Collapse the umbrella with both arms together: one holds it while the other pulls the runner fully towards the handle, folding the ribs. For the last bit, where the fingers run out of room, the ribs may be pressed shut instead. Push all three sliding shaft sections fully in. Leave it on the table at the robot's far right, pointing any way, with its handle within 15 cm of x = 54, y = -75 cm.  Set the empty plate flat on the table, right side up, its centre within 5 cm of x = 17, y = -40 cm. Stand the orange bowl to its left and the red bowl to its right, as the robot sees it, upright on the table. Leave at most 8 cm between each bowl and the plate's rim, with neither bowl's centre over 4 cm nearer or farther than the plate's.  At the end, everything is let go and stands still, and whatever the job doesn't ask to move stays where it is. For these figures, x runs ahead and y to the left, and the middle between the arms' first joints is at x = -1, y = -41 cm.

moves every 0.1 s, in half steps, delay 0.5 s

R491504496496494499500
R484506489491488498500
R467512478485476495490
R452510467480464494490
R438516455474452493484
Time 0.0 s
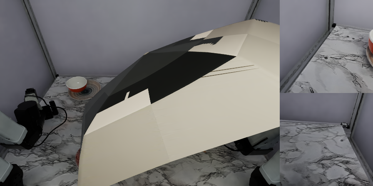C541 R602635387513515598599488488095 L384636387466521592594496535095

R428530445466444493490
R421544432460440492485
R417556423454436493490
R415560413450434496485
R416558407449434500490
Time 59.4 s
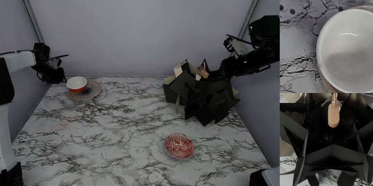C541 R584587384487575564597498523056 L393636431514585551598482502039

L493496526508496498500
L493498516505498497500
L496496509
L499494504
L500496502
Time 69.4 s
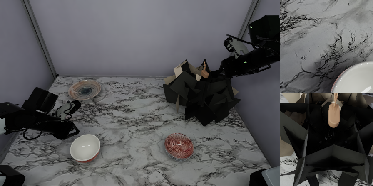C541 R584587384487575565597498523056 L434639353540583540582487444034

L492504640519502584505
L492496644523500583500
L495490646527500584500
L493482638530498580500
L496476631532496575500
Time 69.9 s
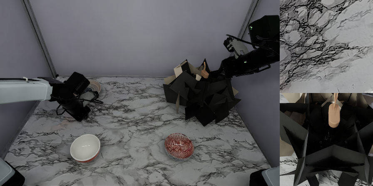C541 R584587384487575565597498523056 L436644378503592539580521444035

L492474600527494564500
L491472577524494556500
L485476538513496542500
L485478515506498531500
L485482499503498524500
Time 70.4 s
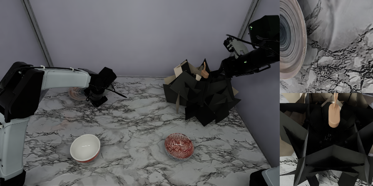C541 R584587384487575565597498523056 L441646408468579552563559450039

L489486496502498518500
L493488495501498516500
L495490495501500514500
L495492497500500512500
L495498497500500510500
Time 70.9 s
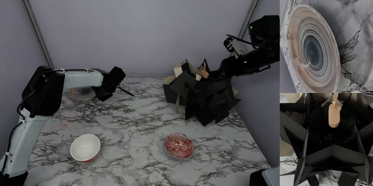C541 R584587384487575565597498523056 L441645420452565559550576458039

L496500499499500506500
hold
hold
hold
hold
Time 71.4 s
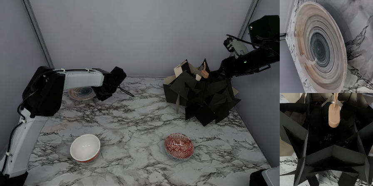C541 R584587384487575565597498523056 L441643420448561560546579459039

L499512504
L495524507
L489546515
L481568518
L472580522
L464582524
L459564529
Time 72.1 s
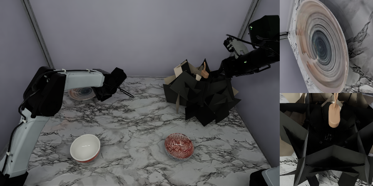C541 R584587384487575565597498523056 L440643420447560560543580459039

L462546532
L466534531
L471532528
L476532523497500495500
L481530518497502495500
